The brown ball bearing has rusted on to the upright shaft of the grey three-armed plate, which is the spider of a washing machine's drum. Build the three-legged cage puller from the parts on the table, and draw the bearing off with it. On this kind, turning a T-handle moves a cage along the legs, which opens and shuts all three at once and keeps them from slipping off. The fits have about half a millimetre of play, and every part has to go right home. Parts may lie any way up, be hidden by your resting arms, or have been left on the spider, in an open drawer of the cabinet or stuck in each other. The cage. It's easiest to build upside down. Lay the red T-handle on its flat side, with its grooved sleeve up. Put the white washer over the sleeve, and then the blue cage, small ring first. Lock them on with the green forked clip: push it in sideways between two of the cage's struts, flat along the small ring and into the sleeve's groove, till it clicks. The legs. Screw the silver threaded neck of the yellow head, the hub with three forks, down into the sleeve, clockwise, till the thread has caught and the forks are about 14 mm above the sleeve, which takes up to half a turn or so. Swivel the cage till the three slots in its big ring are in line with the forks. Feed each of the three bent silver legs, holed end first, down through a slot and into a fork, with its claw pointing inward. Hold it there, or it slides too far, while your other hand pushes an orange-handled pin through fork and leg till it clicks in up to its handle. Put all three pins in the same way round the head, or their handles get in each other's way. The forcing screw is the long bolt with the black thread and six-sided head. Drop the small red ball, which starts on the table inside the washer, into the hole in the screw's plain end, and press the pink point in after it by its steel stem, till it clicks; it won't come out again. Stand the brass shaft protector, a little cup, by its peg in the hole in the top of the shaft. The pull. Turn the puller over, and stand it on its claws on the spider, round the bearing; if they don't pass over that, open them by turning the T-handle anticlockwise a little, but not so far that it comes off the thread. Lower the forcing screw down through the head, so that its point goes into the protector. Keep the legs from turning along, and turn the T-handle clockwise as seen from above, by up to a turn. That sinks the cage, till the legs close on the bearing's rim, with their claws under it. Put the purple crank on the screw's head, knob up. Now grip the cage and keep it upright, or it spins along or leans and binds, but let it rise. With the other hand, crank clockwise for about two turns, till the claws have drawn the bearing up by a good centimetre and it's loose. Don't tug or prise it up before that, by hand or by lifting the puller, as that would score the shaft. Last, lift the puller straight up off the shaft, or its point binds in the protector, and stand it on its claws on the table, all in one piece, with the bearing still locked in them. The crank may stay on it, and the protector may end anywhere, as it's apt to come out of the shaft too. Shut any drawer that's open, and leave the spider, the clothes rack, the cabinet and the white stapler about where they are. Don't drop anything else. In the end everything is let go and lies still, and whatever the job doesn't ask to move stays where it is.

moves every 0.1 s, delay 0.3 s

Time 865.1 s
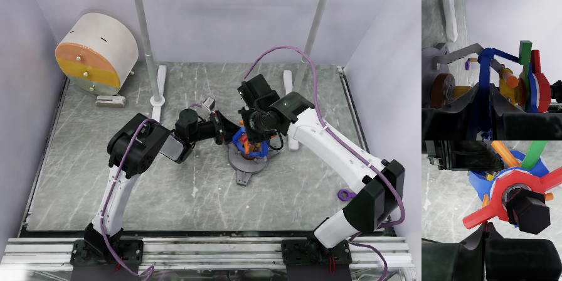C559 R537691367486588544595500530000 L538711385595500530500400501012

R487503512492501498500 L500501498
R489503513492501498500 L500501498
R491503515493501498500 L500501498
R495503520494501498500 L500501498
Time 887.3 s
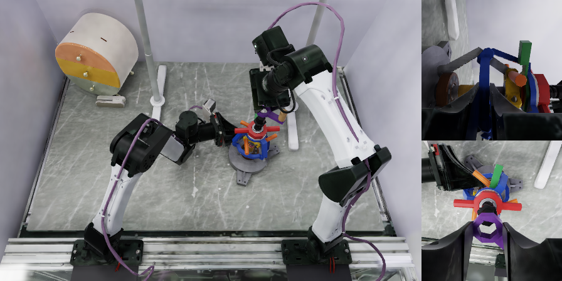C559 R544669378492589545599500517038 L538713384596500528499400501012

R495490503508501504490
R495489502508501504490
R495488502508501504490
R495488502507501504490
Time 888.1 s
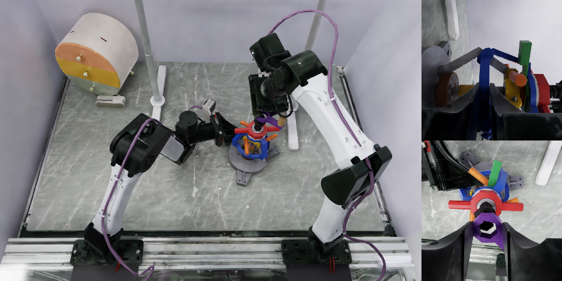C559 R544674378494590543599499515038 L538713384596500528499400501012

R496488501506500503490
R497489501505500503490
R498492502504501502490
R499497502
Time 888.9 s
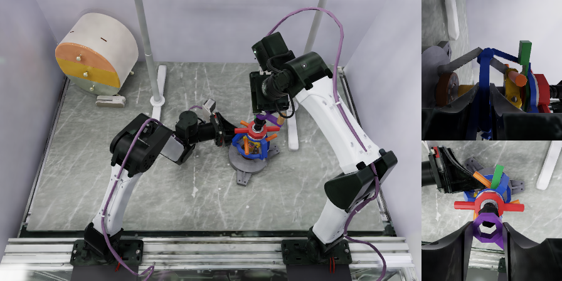C559 R543671378492587549599501515038 L538713384596500528499400501012

R500502500
R500502500
R500502500
R500502500
R500502500
R500502500
R500502500
R500502500
R500502500
R500502500
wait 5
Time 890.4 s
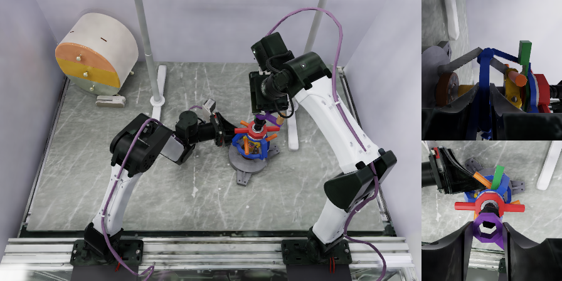C559 R543671378492587548599501514038 L538713384596500528499400501012

R501502500
R501503500500501500490
R501506499501502501490
R502506500502503501490
R501503501503503502490
R500494501505502503490
R500490501506501504490
R500490501506501503490
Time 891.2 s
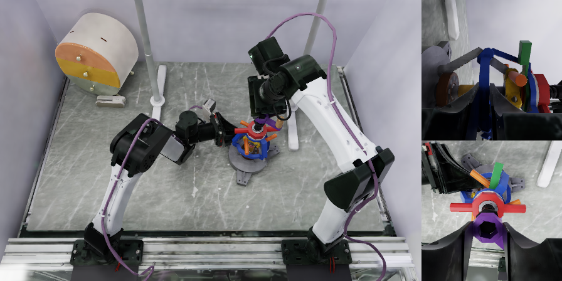C559 R543676378495589545599499513038 L538713384596500528499400501012

R500490501505501503490
R500490501505501503490
R500490500504500503490
R500490500504500503490
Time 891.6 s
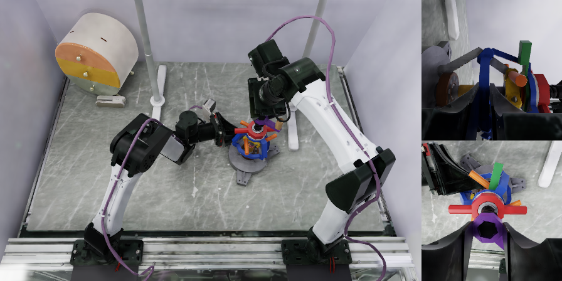C559 R543677378494589546599500512038 L538713384596500528499400501012

R500489500504500503490
R500489500504500503490
R500490500504500503490
R500492500503500502490
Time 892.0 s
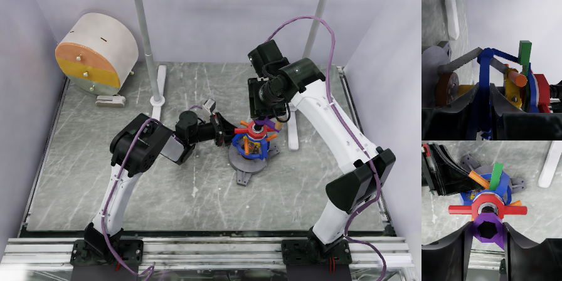C559 R543677378494588546599500512038 L538713384596500528499400501012

R500497501
hold
R499503501
R499503501
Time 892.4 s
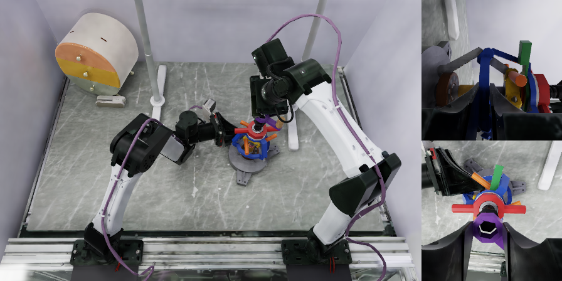C559 R543674378492586550599502512038 L538713384596500528499400501012

R499503500
R500503501
R500503501
R499503501
R499503500
R499503500
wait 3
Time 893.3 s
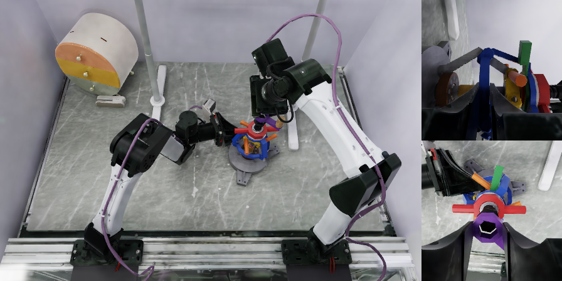C559 R543674378492586550599502512038 L538713384596500528499400501012

R500502500
R500503500
R500504500
R500505500
R500505500501499500490
R499505500
R499504500501498500490
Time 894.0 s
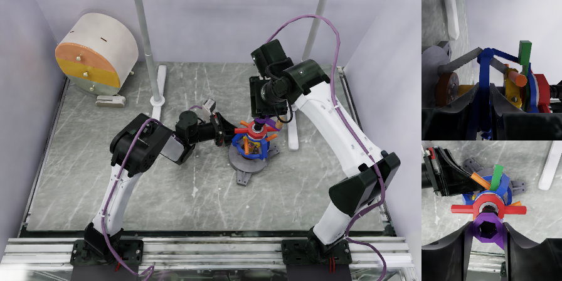C559 R543676378493587549599501512038 L538713384596500528499400501012

R500501501502498501490
R500500500503497501490
R500501500503497501490
R500500498502497500490
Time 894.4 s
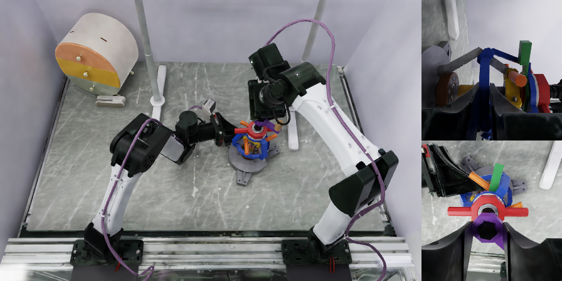C559 R543679378494588548599501512038 L538713384596500528499400501012

R500501498501497500490
R500501498
R501501499
R501501498
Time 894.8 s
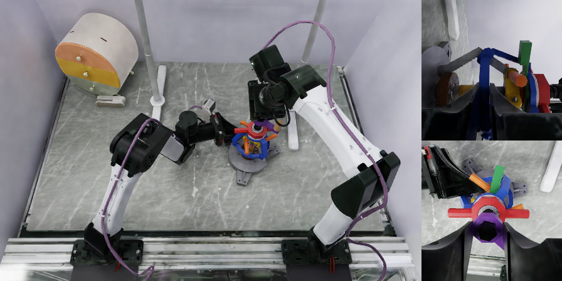C559 R543679378492587549599501513038 L538713384596500528499400501012

R500501498
R500501498
R500501498
hold
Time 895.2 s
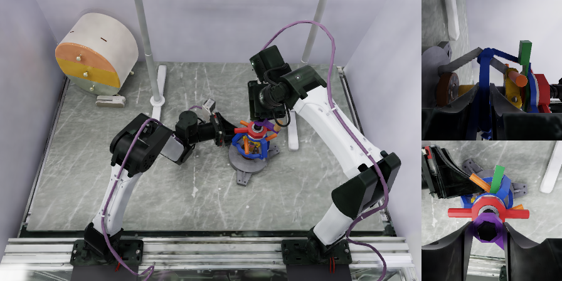C559 R543679378492586550599501514038 L538713384596500529499400501012

R501501499
R501502499
R501502499
R500502498
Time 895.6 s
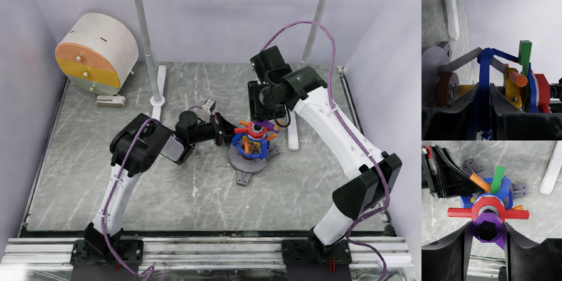C559 R543679378491586550599501515038 L538713384596500529499400501012

hold
hold
R501501499499500499527
R501501499499500499527
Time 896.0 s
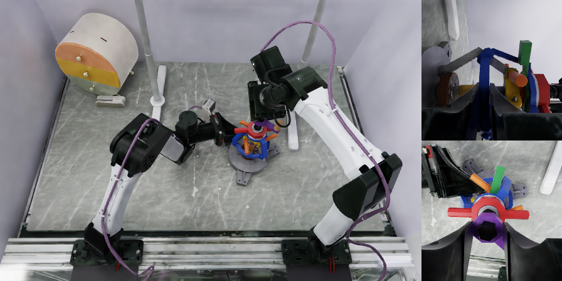C559 R543679378491586550599501516038 L538713384596500529499400501012

R500501499499500499525
hold
R500491501
R499484501
R499469502
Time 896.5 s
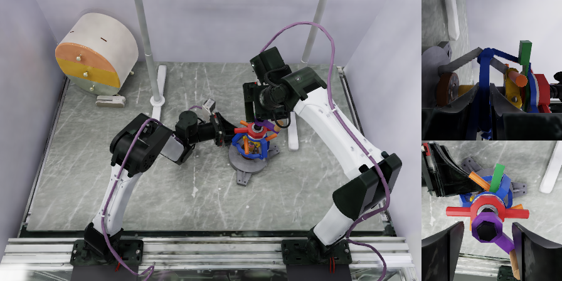C559 R543680377492587549599501516064 L538713384596500529499400501012

R499456502
R508461494508497502490
R517474485511495502490
R523486478511494501493
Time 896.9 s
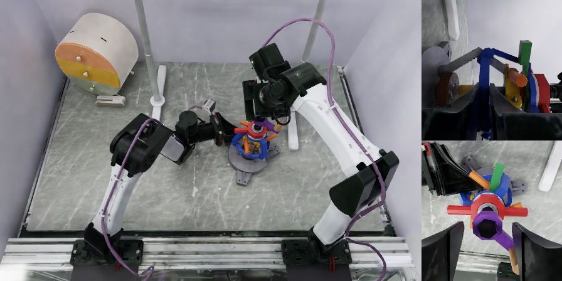C559 R543677378492587549599500515064 L538713384596500529499400501012

R515481487513495503500
R510477498516495506490
R508484503515496505490
R508490503513496504492
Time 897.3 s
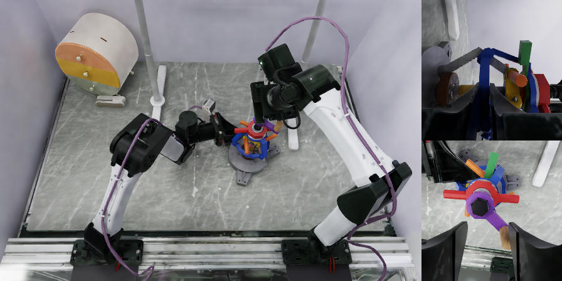C559 R547673372491586551598499520054 L538713384596500529499400501012

R507488504512497504500
R505485505513497505500
R505485504512498505500
R506486503512498505500
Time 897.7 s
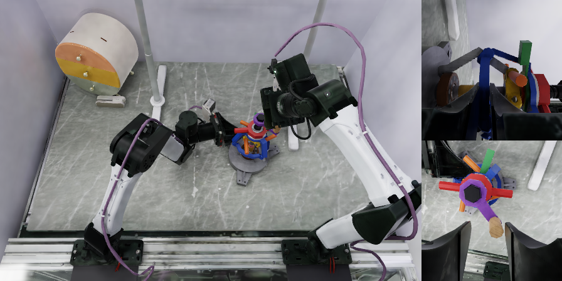C559 R551671369486581557597499525044 L538713384596500529499400501012

R505485504512498505500
R503486506510499504500
R500486508509499504500
R499487509507500503500
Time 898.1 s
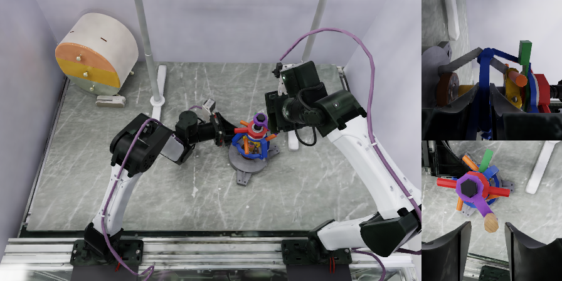C559 R553671367483577561596499528044 L538713384596500529499400501012

R499489508506500503500
R500489507506501503500
R500490506505501503500
R500491504504501502500
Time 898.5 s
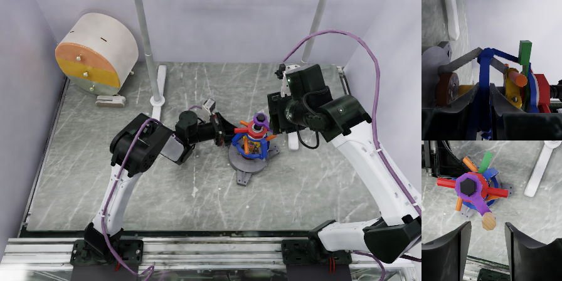C559 R553670367482575563596499529044 L538713384596500529499400501012

R500495502
R500498501
hold
hold
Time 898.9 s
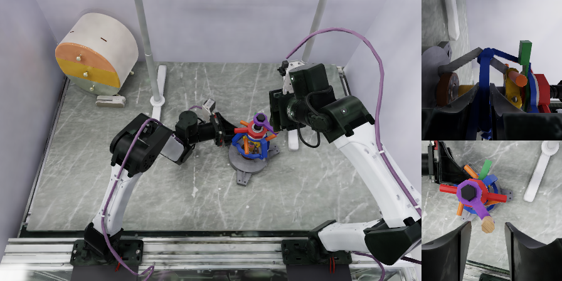C559 R553668369480572567596500528044 L538713384596500529499400501012

hold
R500506499
R500511499
R500515499
R500515499
R499512500
R499510500
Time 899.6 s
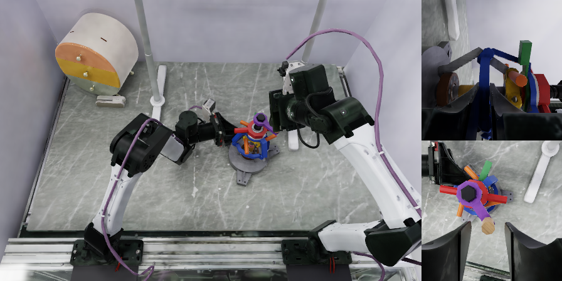C559 R553669369480572567596500528044 L538713384596500529499400501012

R499508500
R499508500
R499508500
R499507500
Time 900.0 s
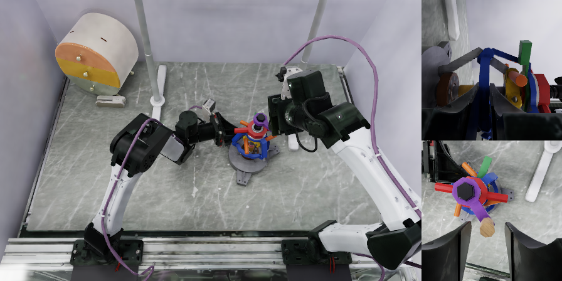C559 R554673368481572567596500528044 L538713384596500529499400501012

R499505500
R499503500
R500502499
R500503499500500500460
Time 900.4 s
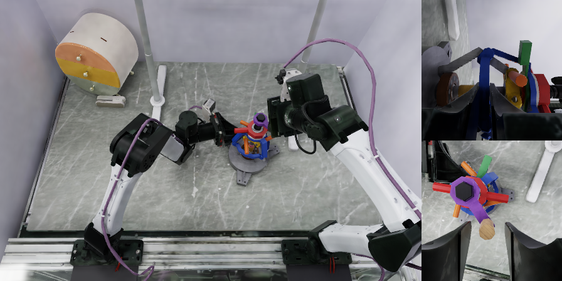C559 R553675369480572567596500528044 L538713384596500529499400501012

R500502498500500500460
R500502499500500500469
R500501499500500500482
R500501500499500499482
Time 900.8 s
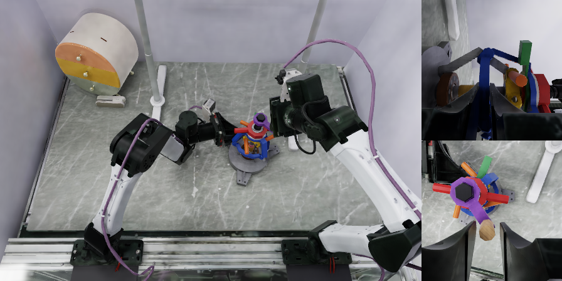C559 R553675369480571567596500528025 L538713384596500528499400501012

R500501500499500499482
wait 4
R498501498
R495501497
R493501496
R492501495
R491502495
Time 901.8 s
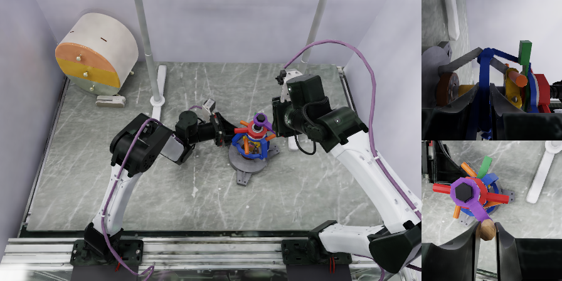C559 R553675369480571568596500528018 L538713384596500528499400501012

R490502494
R489502493
R489503494
R489503494
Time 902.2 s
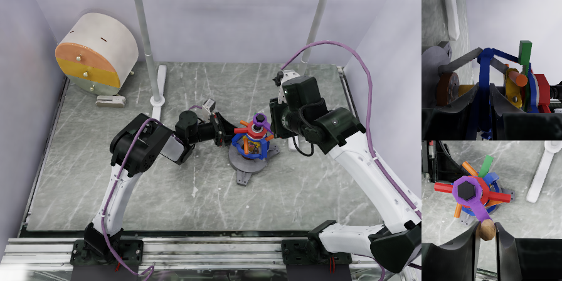C559 R552675368482571568596498528018 L538713384596500528499400501012

R488502495
R488502495
R488502496
R489502497
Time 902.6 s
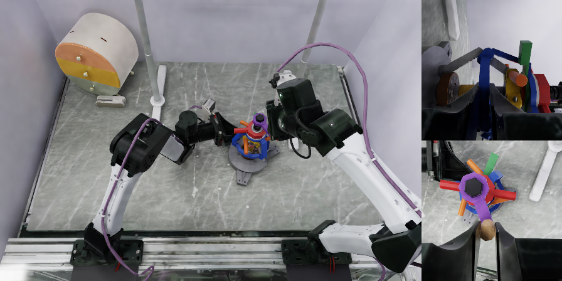C559 R550675366482571568596498528018 L538713384596500528499400501012

R489502498
R488502498
R488502499
R489501500
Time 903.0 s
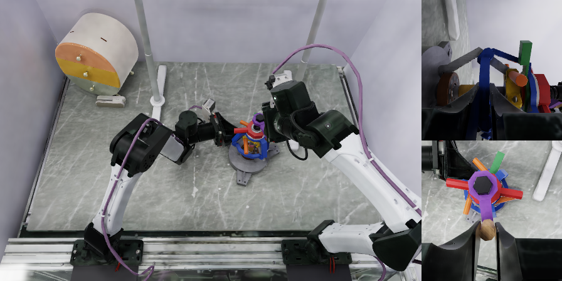C559 R547675365481571568596498529018 L538713384596500528499400501012

R489501501
R489501501
R491501501
R492501502
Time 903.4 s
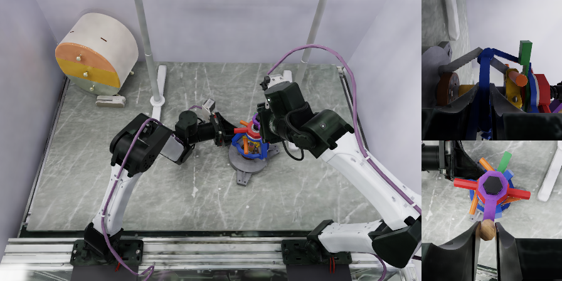C559 R544676364480571567596499529018 L538713384596500528499400501012

R492501502
R490501503
R491501503
R492501504
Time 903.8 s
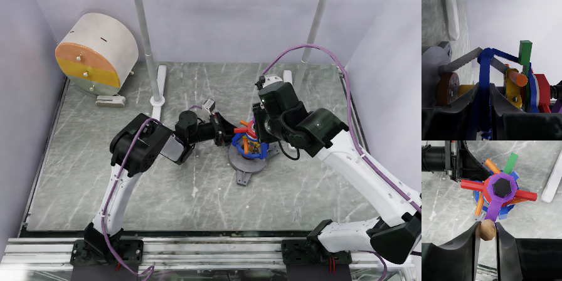C559 R541676364480571567595499530018 L538713384596500528499400501012

R492501504
R491501505
R492501505
R492501506
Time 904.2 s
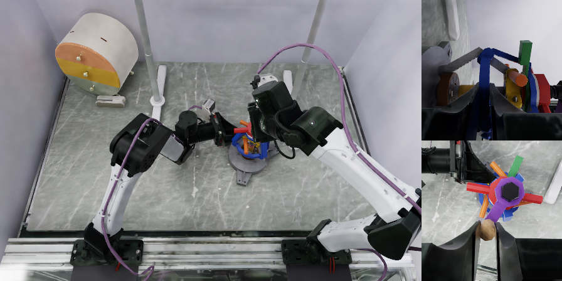C559 R538676365480572567595499530018 L538713384596500528499400501012

R493501506
R492501507
R493502507
R493502508
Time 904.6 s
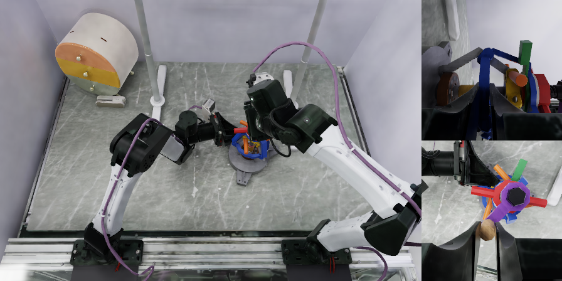C559 R536676366480572567595499530018 L538713384596500528499400501012

R493502508
R493502508
R494502508
R495502508
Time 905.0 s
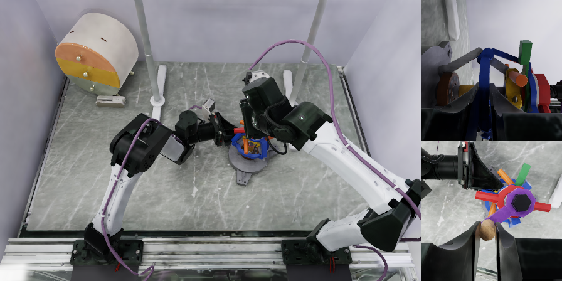C559 R534676367480572567595499530018 L538713384596500528499400501012

R495502509
R495502509
R495502508
R495502508
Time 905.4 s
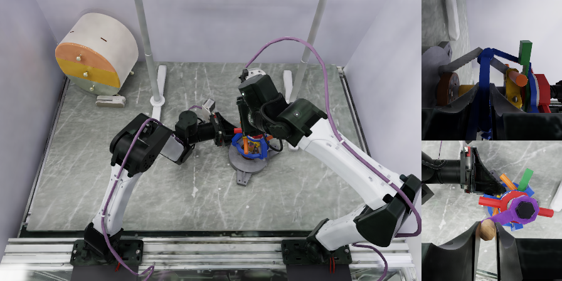C559 R532676369480571567595499530018 L538713384596500528499400501012

R496502509
R496502510
R496502509
R497502510
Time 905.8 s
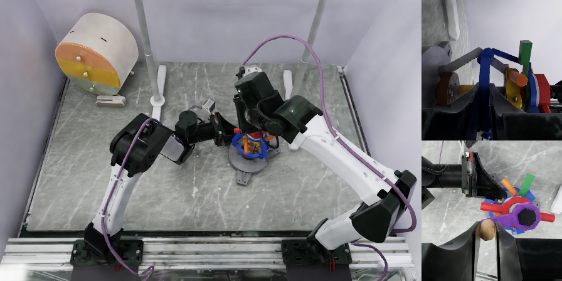C559 R530676371481571567596498529018 L538713384596500528499400501012

R497502511
R497502512
R497502511
R498502512
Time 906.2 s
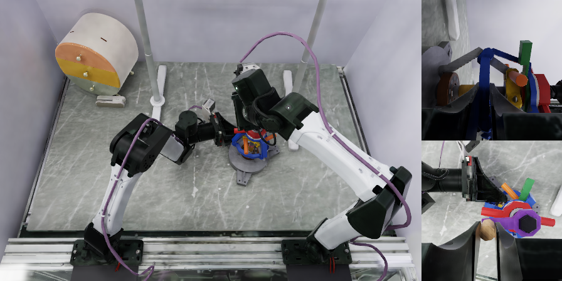C559 R529676373481571568596498528018 L538713384596500528499400501012

R499502512
R499503513
R499503512
R500503512
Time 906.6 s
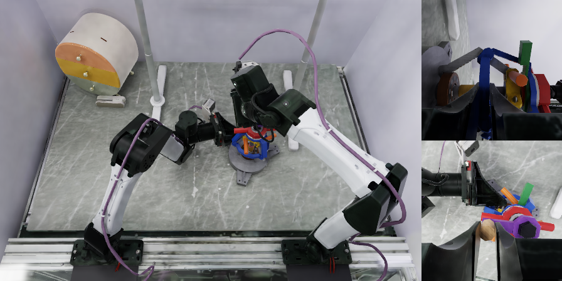C559 R529676376482571568596498528018 L538713384596500528499400501012

R500503512
R501503513
R501503512
R502503511
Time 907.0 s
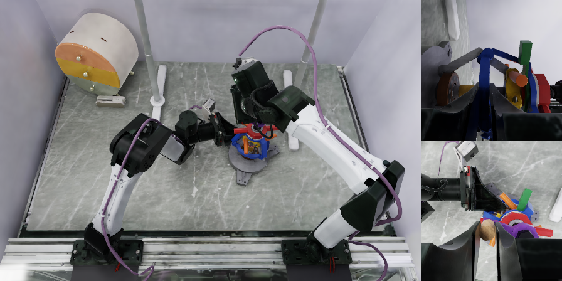C559 R529676379482571568596498528018 L538713384596500528499400501012

R502504510
R502504511
R502504510
R503504510
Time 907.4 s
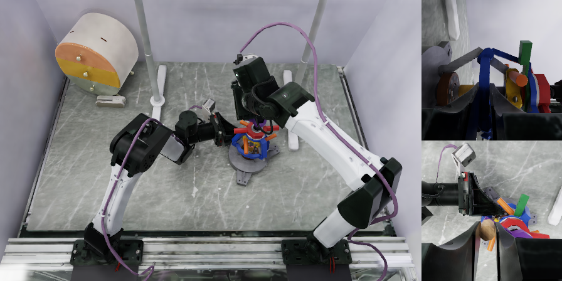C559 R529675382482571568596498527018 L538713384596500528499400501012

R504504510
R504504510
R504504509
R502505507
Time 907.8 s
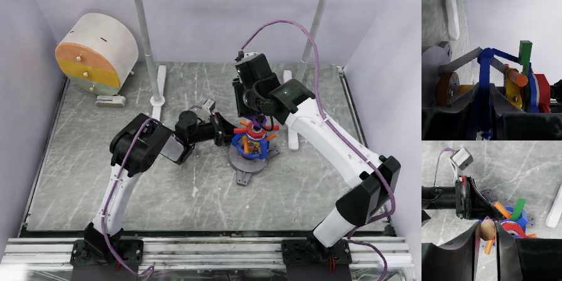C559 R530675384482571568596498527018 L538713384596500528499400501012

R501504504
R500505503
R499504503
R499505503
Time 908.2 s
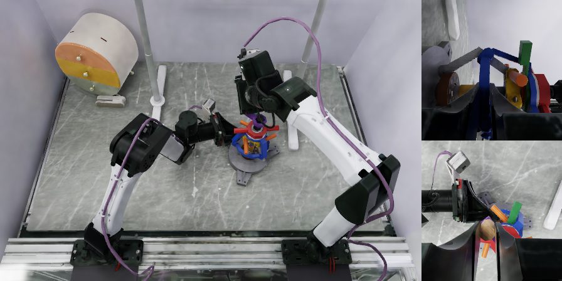C559 R532675386482571568596498527018 L538713384596500528499400501012

R499504502
R499504502
R498504501
R498504500
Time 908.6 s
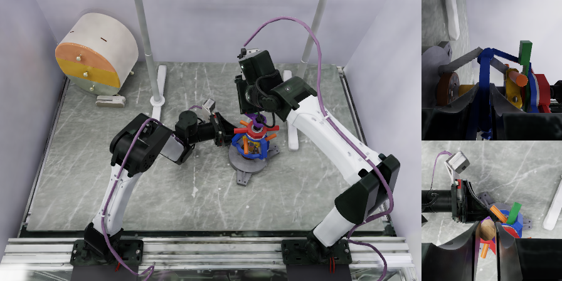C559 R532675386482571568596498527018 L538713384596500528499400501012

R498504499
R498503499
R498503499
R502503502
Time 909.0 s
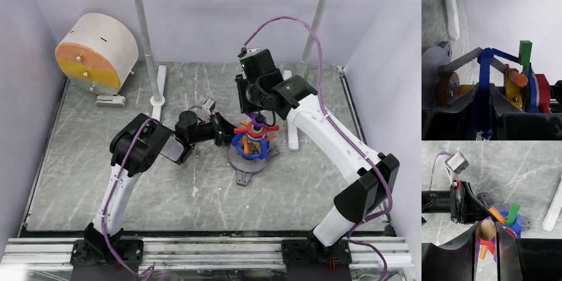C559 R532676387482571568596498528018 L538713384596500528499400501012

R506503506
R511503509
R513503510
R514502509
R515501506
R516501504
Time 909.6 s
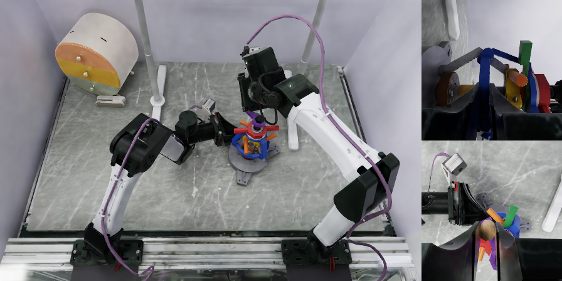C559 R534676389481571567596500528018 L538713384596500528499400501012

R516501503
R518501501
R519501499
R521500496
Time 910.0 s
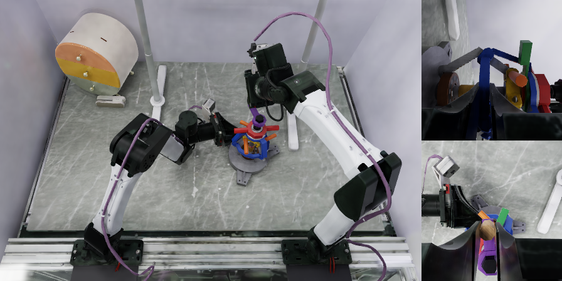C559 R538676392480572567596501528018 L538713384596500528499400501012

R521500494 L500499499
R520500492
R521500490
R522501487
